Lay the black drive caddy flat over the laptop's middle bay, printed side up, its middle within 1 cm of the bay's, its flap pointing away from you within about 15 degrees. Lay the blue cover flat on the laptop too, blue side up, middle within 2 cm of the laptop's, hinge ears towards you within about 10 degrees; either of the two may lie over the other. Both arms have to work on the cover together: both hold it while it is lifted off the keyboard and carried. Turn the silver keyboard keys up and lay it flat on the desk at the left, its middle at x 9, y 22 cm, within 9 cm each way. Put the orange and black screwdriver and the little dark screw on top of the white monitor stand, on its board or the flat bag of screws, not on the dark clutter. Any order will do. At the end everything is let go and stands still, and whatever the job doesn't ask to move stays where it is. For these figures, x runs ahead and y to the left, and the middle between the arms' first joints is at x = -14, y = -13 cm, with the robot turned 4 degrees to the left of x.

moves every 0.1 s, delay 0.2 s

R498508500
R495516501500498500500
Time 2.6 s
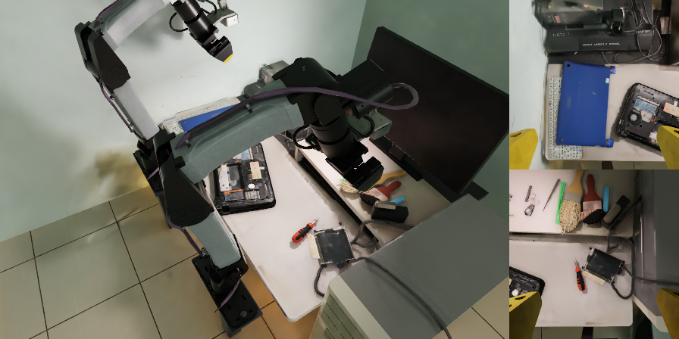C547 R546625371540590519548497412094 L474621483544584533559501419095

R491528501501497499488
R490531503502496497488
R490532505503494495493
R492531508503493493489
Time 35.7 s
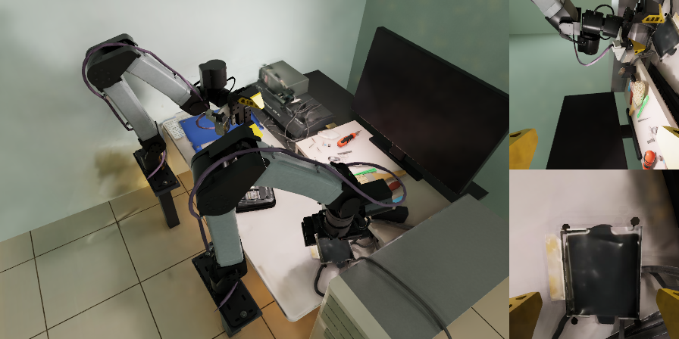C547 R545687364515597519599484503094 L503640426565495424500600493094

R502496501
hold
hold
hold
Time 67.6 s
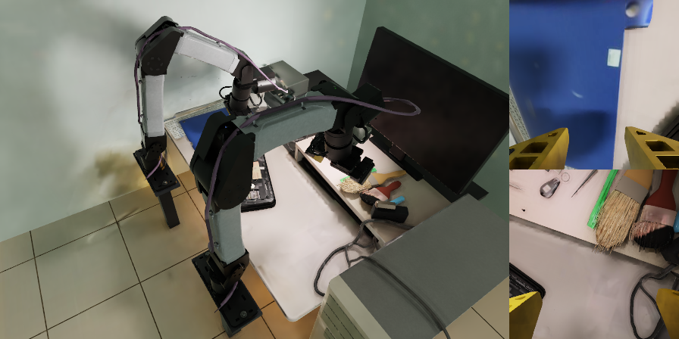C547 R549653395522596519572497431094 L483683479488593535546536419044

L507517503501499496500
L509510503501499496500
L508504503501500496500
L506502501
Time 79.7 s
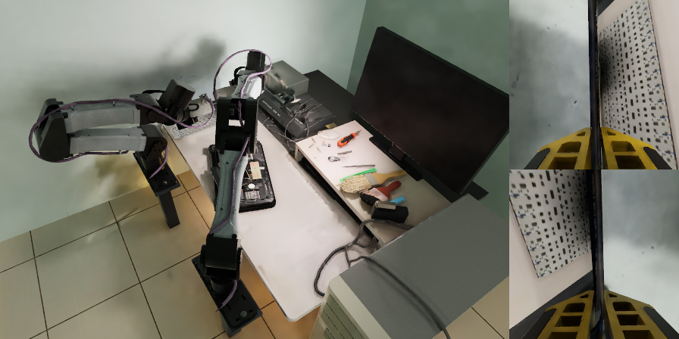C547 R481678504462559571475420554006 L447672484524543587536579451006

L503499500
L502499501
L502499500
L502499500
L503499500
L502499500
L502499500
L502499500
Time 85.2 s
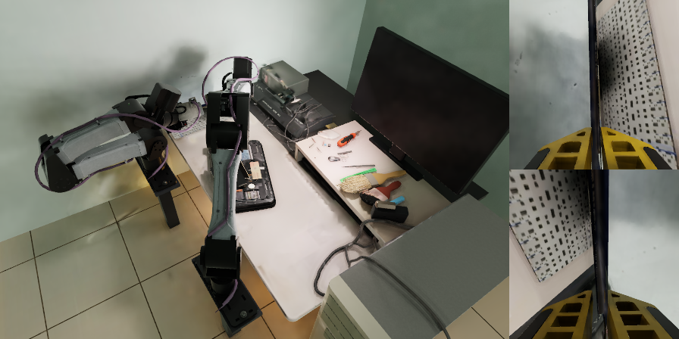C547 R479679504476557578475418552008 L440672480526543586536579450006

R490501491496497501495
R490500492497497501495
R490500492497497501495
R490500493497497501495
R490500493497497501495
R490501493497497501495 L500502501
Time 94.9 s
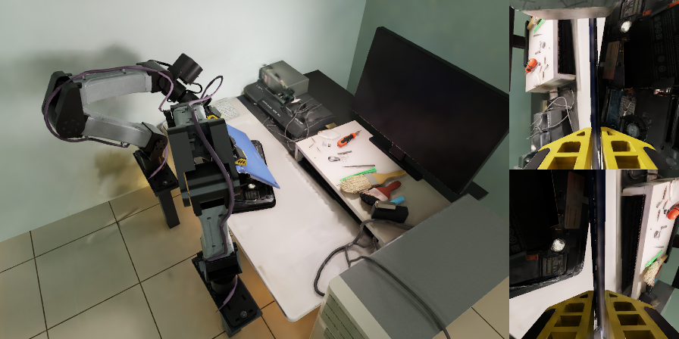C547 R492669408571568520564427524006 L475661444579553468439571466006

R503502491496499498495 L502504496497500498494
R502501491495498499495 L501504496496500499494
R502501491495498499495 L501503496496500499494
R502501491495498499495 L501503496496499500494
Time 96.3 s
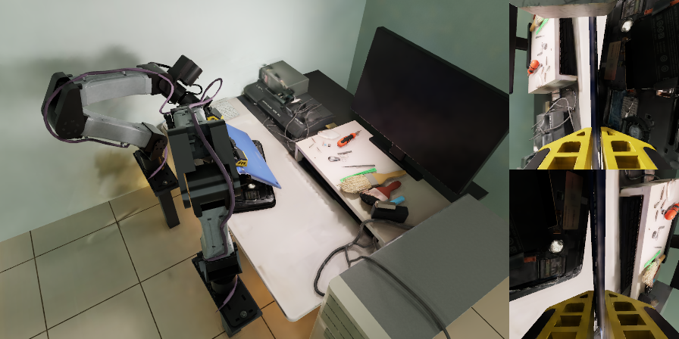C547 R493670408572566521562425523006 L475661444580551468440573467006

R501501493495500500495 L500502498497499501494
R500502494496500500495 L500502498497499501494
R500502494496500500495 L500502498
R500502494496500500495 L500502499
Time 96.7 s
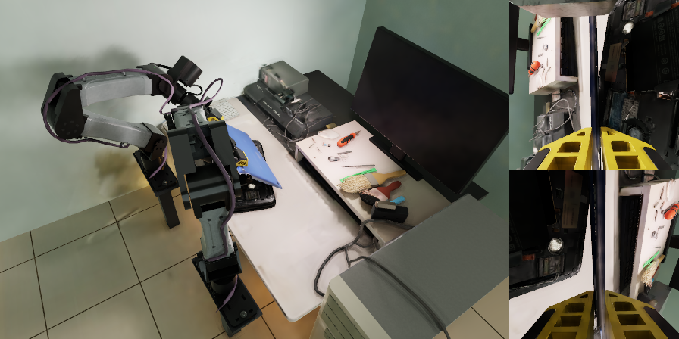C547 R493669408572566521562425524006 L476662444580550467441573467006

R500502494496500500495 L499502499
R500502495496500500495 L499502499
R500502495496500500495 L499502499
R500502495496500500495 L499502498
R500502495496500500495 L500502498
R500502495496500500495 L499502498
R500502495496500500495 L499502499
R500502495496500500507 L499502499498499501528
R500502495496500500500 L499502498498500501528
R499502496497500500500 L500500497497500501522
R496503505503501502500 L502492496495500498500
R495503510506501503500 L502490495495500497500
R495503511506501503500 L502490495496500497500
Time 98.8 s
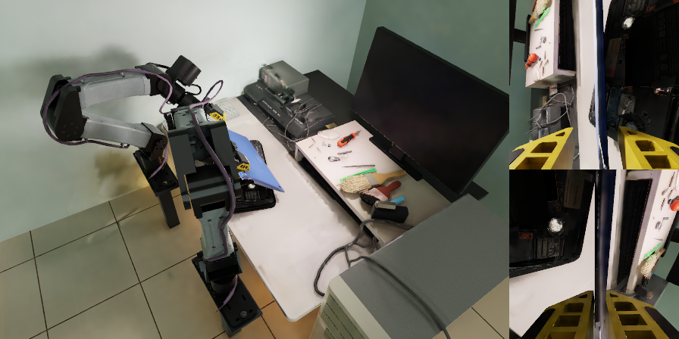C547 R495669403573566515561426530007 L475662445580552470440571463033

R494504503506499495500 L475509541500463519500
R491507501507500492500 L475512538490462520500
R489510499508500488500 L477512534484461519500
R489511496508500485500 L478510533484461518500
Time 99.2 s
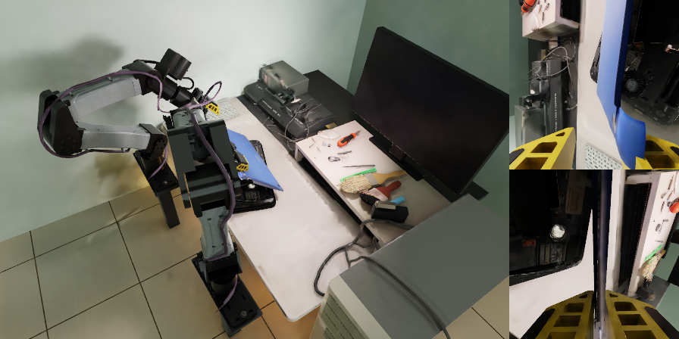C547 R493671404574565517560425527007 L468660455578563501446568450034

R490512492508500484500 L480507532486460516500
R492512489507501483500 L480503532488460515500
R493510490508502484500 L477506527487459515505
R493510490508502484500 L474509524486459517505
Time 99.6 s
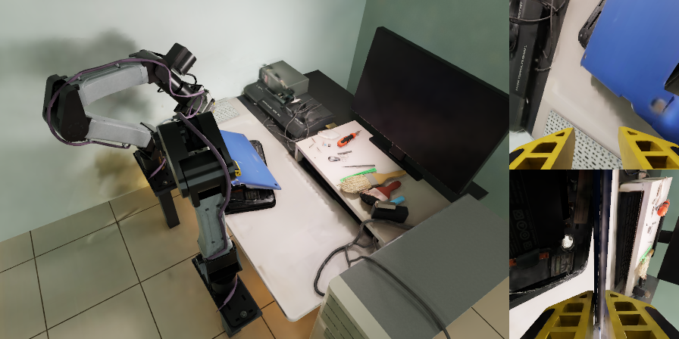C547 R490676405582553523548415522007 L464663463563576512459546421034

R494510490508501485500 L472509522487459518500
R495510490508501485500 L471507521488458518500
R496509490505501492508 L470506521490458518500
R496509490502501499500 L469506520492457519500
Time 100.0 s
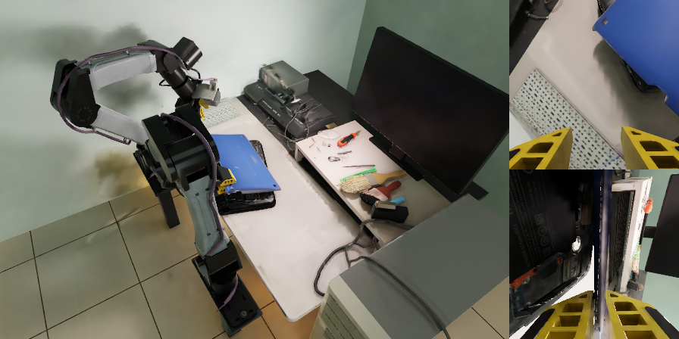C547 R488681404589537526534407514007 L460664469546587518486527405038

R497508490499501505514 L468504519494457519500
R497510491496501508500 L467503519495457520500
R497506494496500508496 L466503519497457521505
R498499499498499506494 L466502518499458522505
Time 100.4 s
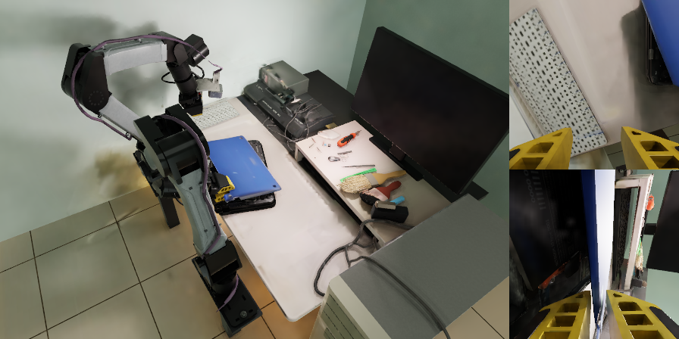C547 R486687402590536525534407512016 L454666475524595521521516404038

R501495500497499508512 L471512514501468518500
R503492501496499510516 L475521510502478514500
R501495500495499514514 L479522506502487510500
R500499500494498515507 L483521504502493508500
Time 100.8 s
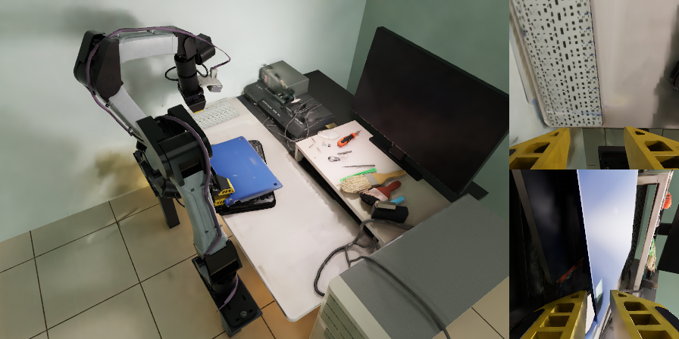C547 R486689401587544523541410516022 L450667480503598521552516416043

R498499499494498514509 L488514505503496507500
R497499499493497514506 L490509505503498506500
R494498498494498512505 L490506505503499506500
R491498497495498510500 L489506503502500506500
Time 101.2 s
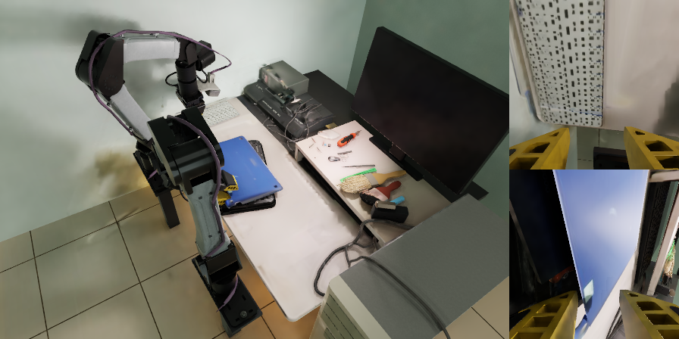C547 R486689401580557519554418520035 L448672480499598521558518421043

R488497495497498507500 L488506503502500506500
R486496494498499506500 L488506502501500507500
R482495493499499505500 L490505502501500506500
R480495491499499504500 L493502502501501504500
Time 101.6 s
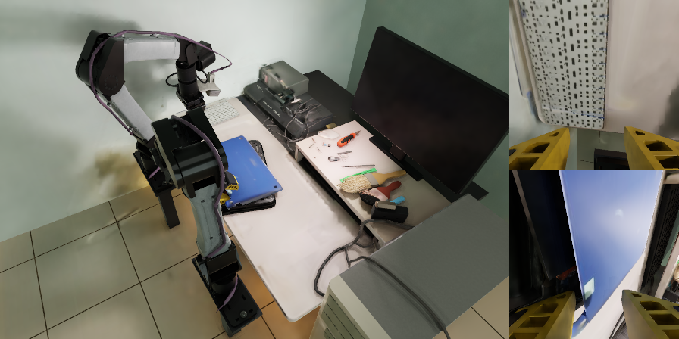C547 R484690401575563518559423524038 L447672480498598522559519421043

R480487490500501503500 L495501501
R484479490 L498500500
R488467491
R494459491502502497500
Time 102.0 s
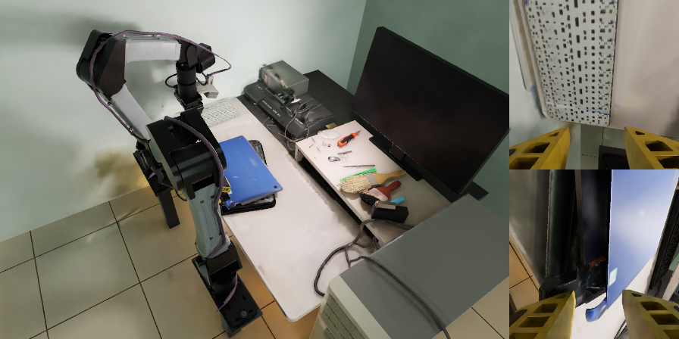C547 R477690399571568518563427527038 L445673481493597523558522422043

R499461491501502496500
R503464491502502496500
R506471493502502496500
R507477494503501496500
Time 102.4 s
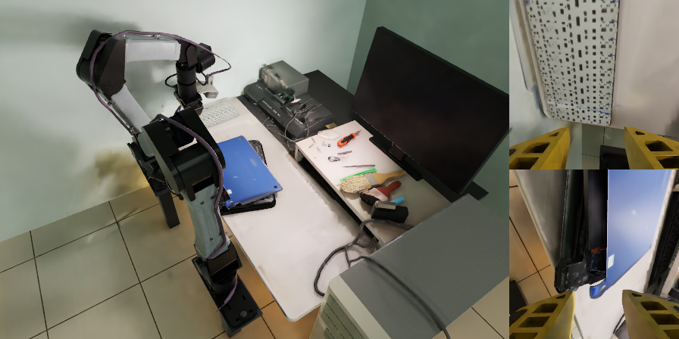C547 R472684398569570517565429528038 L445673481493597523557523421043

R507480496503501496500
R506481498504501497500
R506482499504501497500
R505482499504500497500
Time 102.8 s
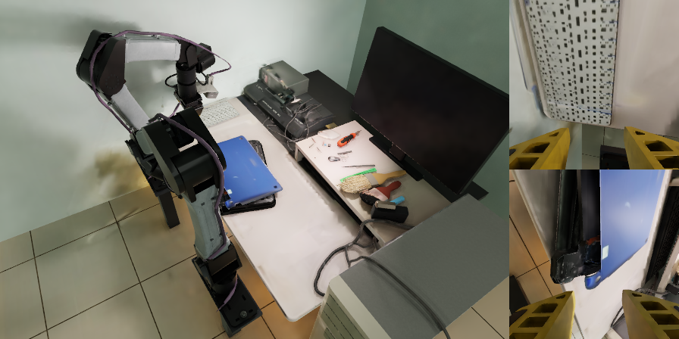C547 R473682396570569515564429528038 L445673481493597523557523421043

R505484500504500497500
R504488501503499497500
R504493502502499497500
R503497502
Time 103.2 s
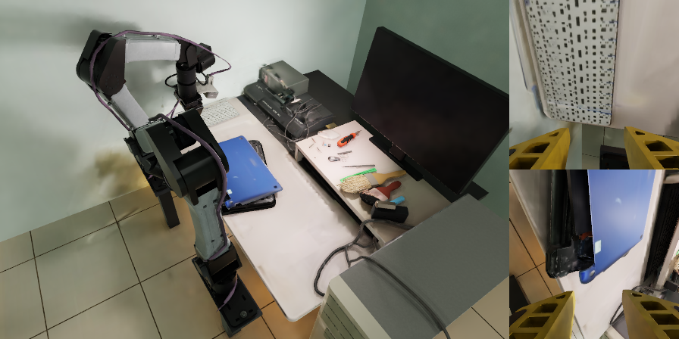C547 R473679396570569516565428526038 L445673481493597523557523421043

R501499502
hold
hold
hold
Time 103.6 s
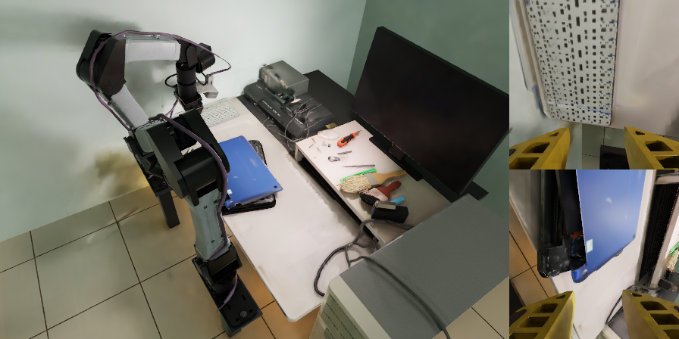C547 R474678396572567518563426525038 L445673481493597523557523421043

hold
L499504500
L499509500
L499520500
L501528502501501500500
L502532504501502499500
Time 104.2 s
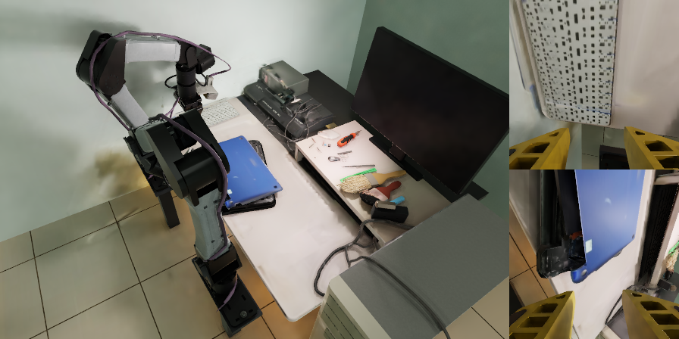C547 R474677396572567518562426525038 L444675480493597522557522421043

L504530506502502499500
L505526508502502498500
L505518508503502498500
L505515508502501498500
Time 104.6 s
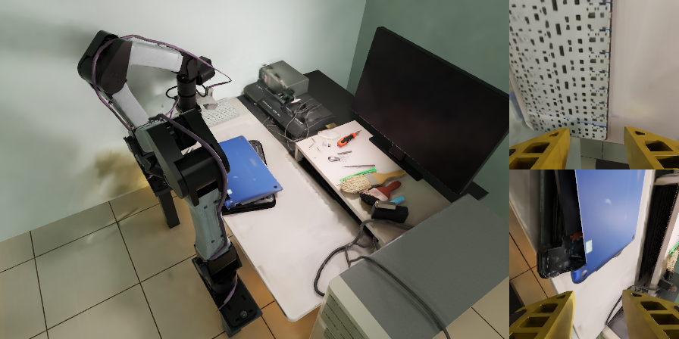C547 R474678397572567518563426525038 L443684479492597521556522420043

L504513507
L502513505
L501513504
L501510503
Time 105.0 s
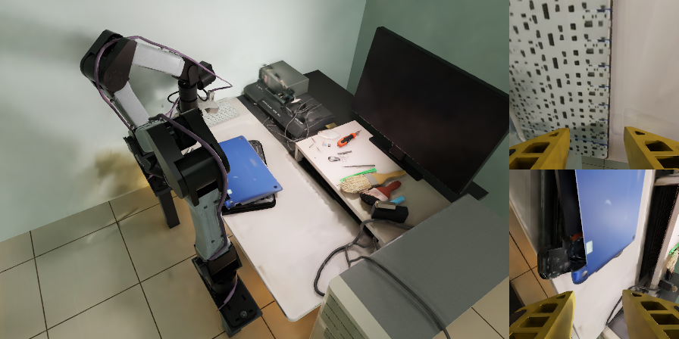C547 R474678397572567518563426525038 L444688480493597523555523420043

L501510503
L501511503
L500510503
L500509502
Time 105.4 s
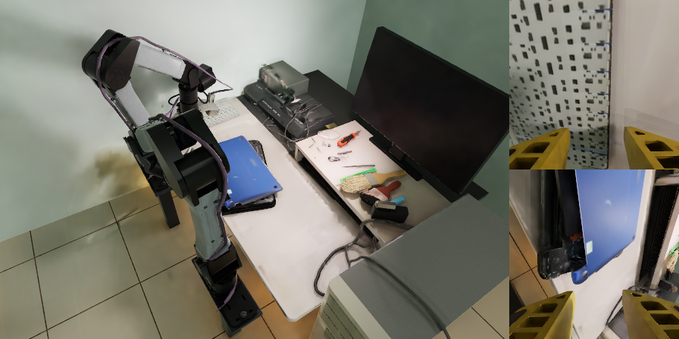C547 R474678397572567518563426525038 L444690480494597523555523420043

L501506503
L501505502
L500504502
L500504501
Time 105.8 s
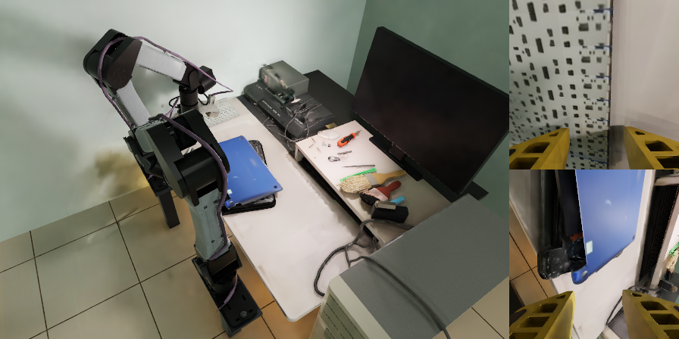C547 R474678397572567518563426525038 L444692480494597523555523420043

L500504501
L499504501
L499503500
hold
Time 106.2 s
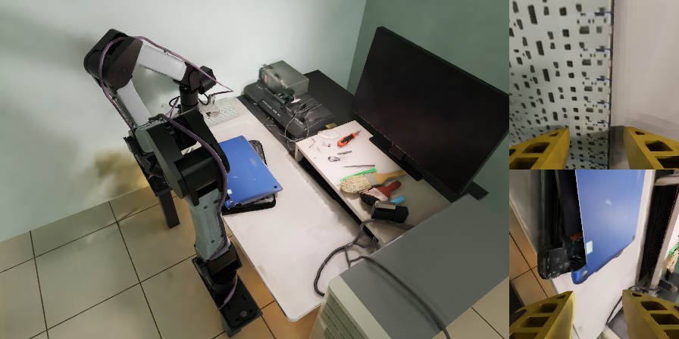C547 R474678397572567518563426525038 L444692481494597523555523420043

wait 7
L499501501
L498501503500501500500
L496501507
L494502511500502501500
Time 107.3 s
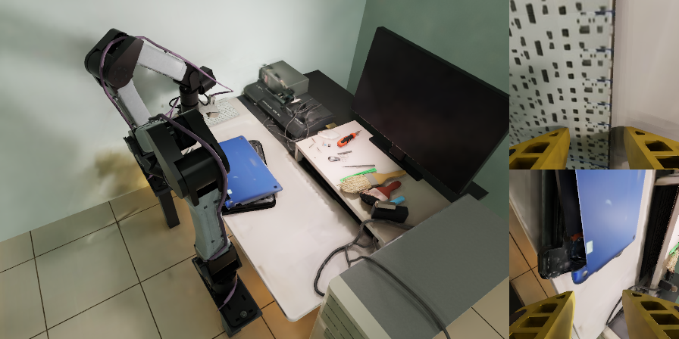C547 R474678397572567518563426525038 L444693481494597523556522420043

L492501514
L490501518502503503500
L489501520503503503500
L488501522504503503500
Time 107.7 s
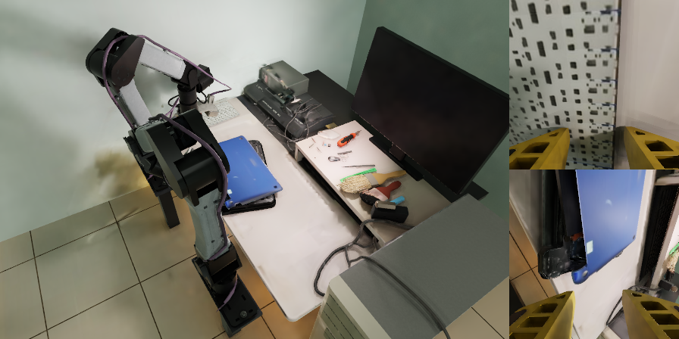C547 R474678397572567518563426525038 L444693482497598520555518419043

L488501524504503504500
L500500500500500500500
L500500500
hold
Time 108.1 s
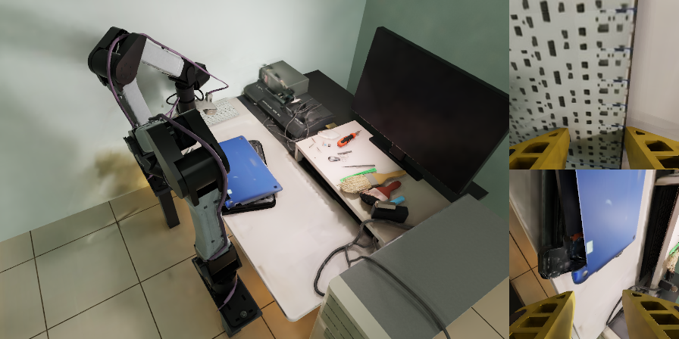C547 R474678397572567518563426525038 L442693484498598518554516417043

hold
L500499498
L500498498502499502500
L500496496504499503500
L501495495505499504500
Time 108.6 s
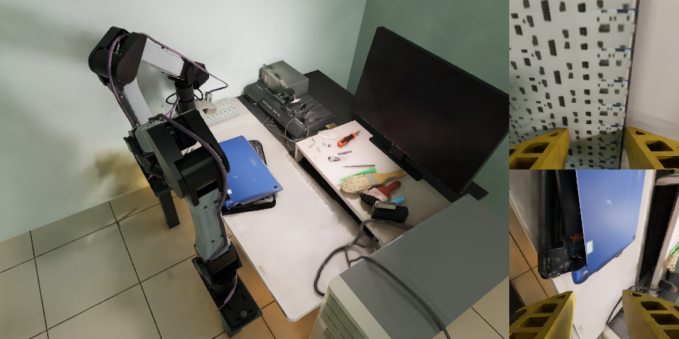C547 R474678397572567518563426525038 L442693485498598518554516417043

L501494495504499504500
L500494497504498503500
L498495499503498502500
L497495500502498502500
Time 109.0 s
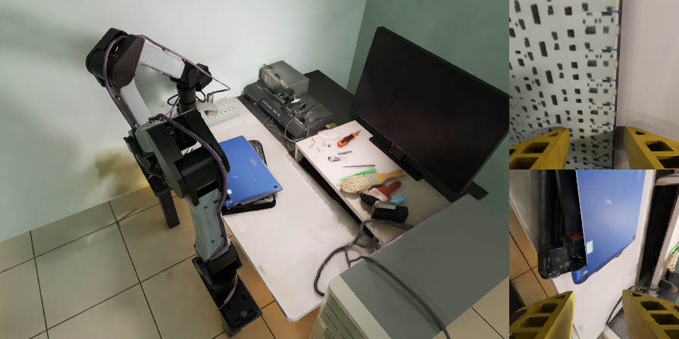C547 R474678397572567518563426525038 L443693483496598521553520418043

L497496500
L498496500
L498496499
L499497500
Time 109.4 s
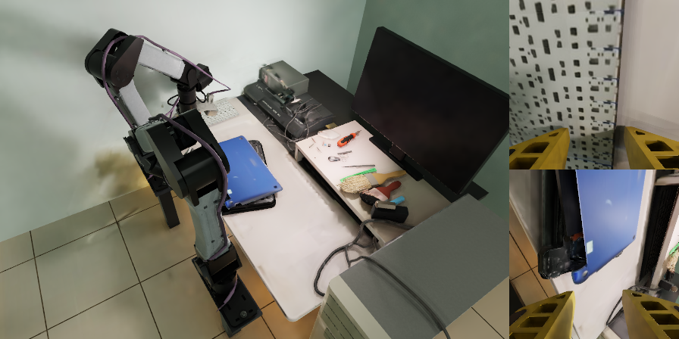C547 R474678397572567518563426525038 L443692483495597523554522419043

L500497501
L501498501
L501498502
L502498502
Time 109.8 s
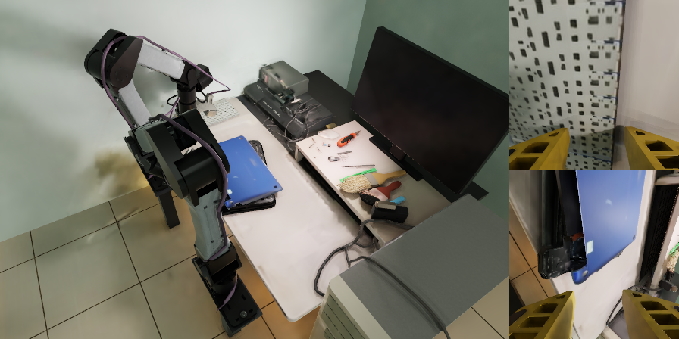C547 R474678397572567518563426525038 L442692482493597523554523419043

L502498502
L502498502
L502498502
L501499501
hold
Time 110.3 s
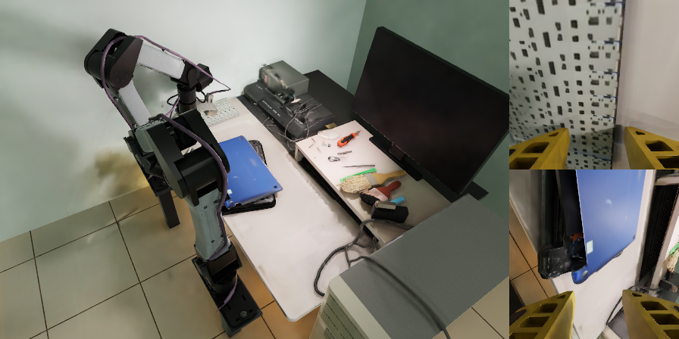C547 R474678397572567518563426525038 L442692483493597523554523419043

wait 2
L500502500
L500505500
L500506500
L500507500
L499507499
L499507498
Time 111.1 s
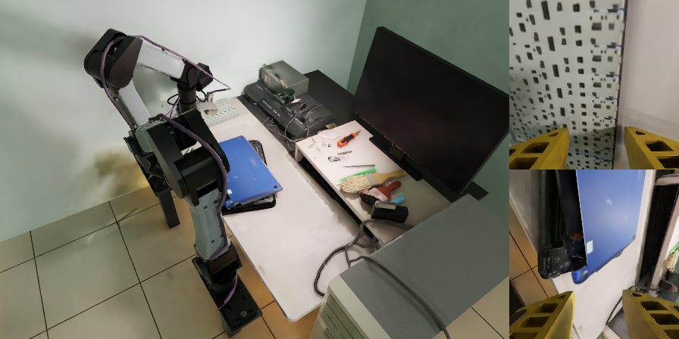C547 R474678397572567518563426525038 L443691483494597524554524419043

L498507499
L496507500
L494507503
L493507506
L492507509498502501500
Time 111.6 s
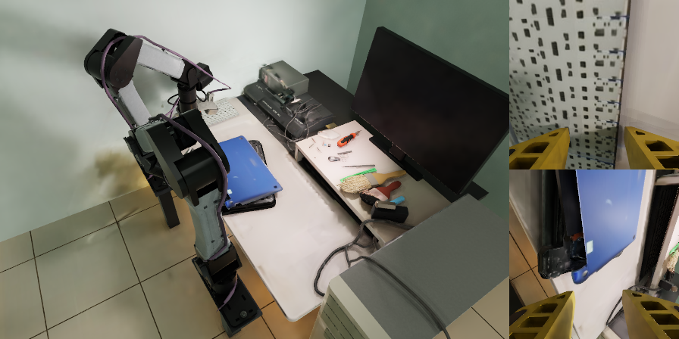C547 R474678397572567518563426525038 L443691484494597525554524419043

L492505512499503500500
L495505509499503500500
L495505509499503500500
L496505509499503500500
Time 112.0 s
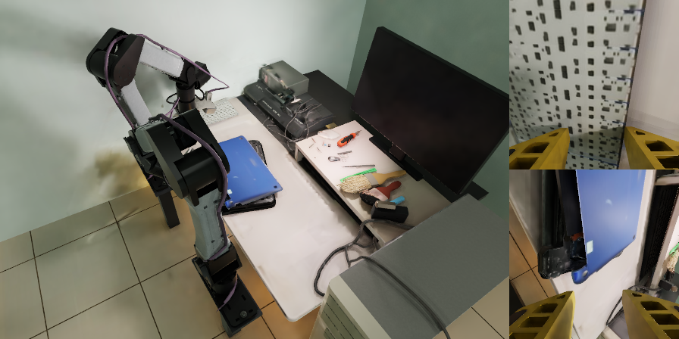C547 R474678397572567518563426525038 L441692486494597524554524419043

L495505509
L496505509
L496505509
L496505509
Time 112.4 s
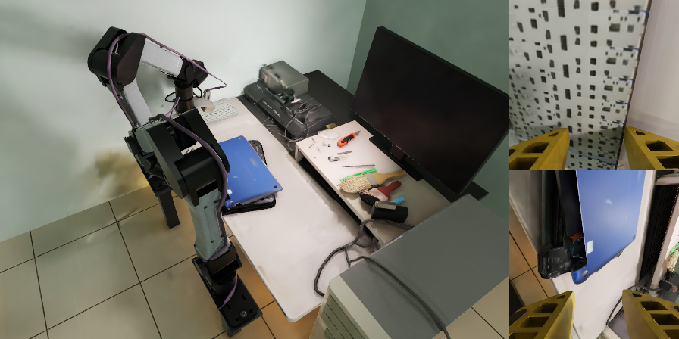C547 R474678397572567518563426525038 L439692488494597524553523419043

L496505508
L496505509500502501500
L496504509
L496504508
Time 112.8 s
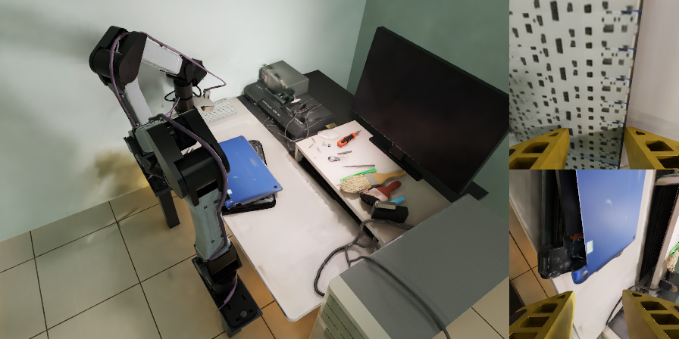C547 R474678397572567518563426525038 L439692489495597522553521418043

L495504508
L495504508
L495504508
L496504508502500502500
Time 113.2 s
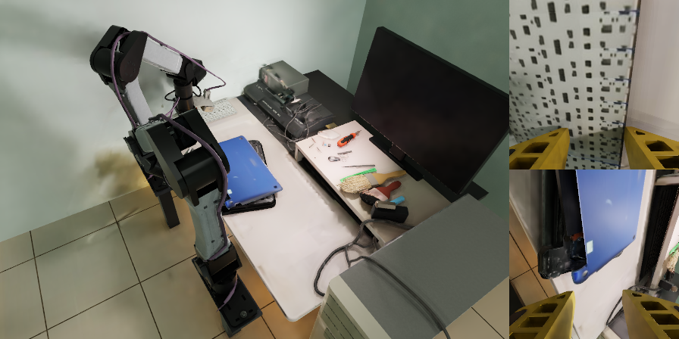C547 R474678397572567518563426525038 L439692489496598521552520417043

L496504508503499502500
L496504508503499502500
L496504508503499502500
L496504508503499502500
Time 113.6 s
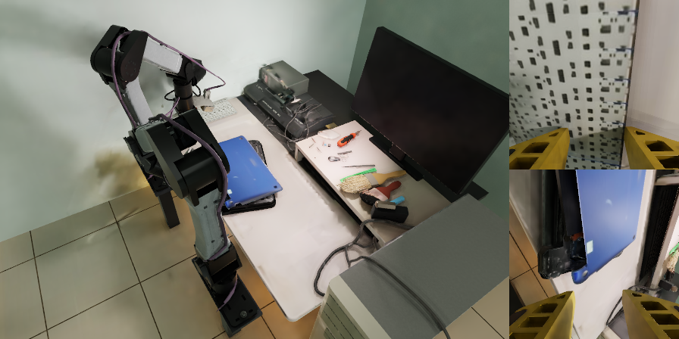C547 R474678397572567518563426525038 L439692489496598520551519416043

L496504508504499502500
L495504508504499502500
L495504508503499502500
L497504506504499502500
L498504504504499502500
L499504501504499502500
L501504498504499502500
L501504497503499502500
L501504496503499502500
L501505496
L501505496
L501505496
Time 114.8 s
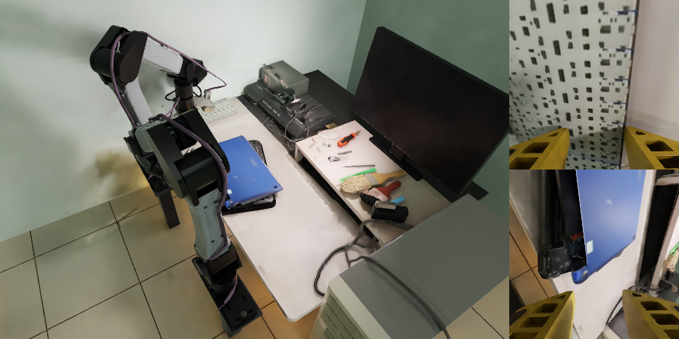C547 R474678397572567518563426525038 L439692489494597522551522417043

L501505496
L500505498
L499505499
L498505501
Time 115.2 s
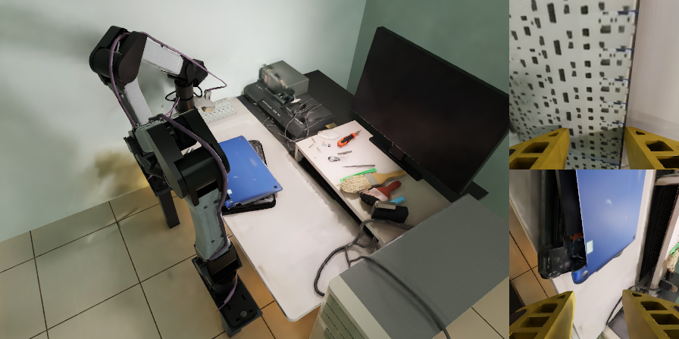C547 R474678397572567518563426525038 L439692489494597523551523417043

L498505504
L498505504
L496505506
L495505509
L495505508
L495505509
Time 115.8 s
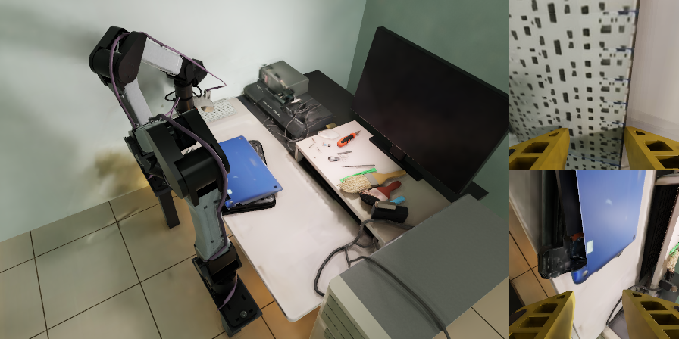C547 R474678397572567518563426525038 L439692489495597522551522417043

L494505511
L494505511502499502500
L494504511503499502500
L494504511503499503500
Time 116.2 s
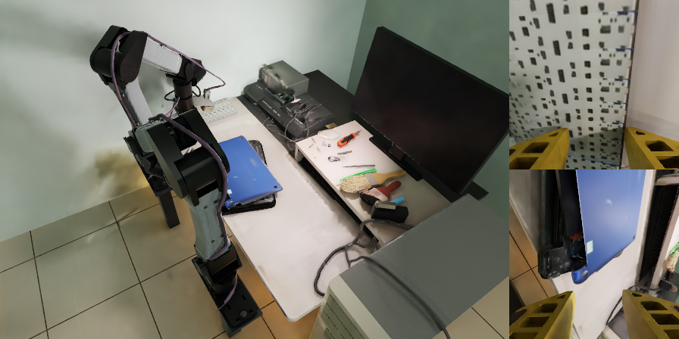C547 R474678397572567518563426525038 L439692489497598520551519416043

L494504511504499503500
L494504511504499503500
L494504510504499503500
L494504511504499503500
L494504511504499503500
L494504511504499503500
L494504510504499503500
L494504511504499503500
L494504511504499503500
L494504511504499503500
L496502507504499503500
L498500504504499503500
L499499501504499503500
L501499498504499503500
L501498496503499502500
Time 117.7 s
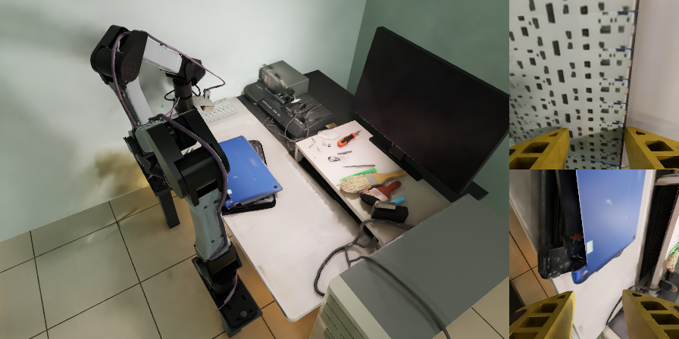C547 R474678397572567518563426525038 L439692489497598520551519416043

L501498496502499501500
L502501494
L502503493
L502504493
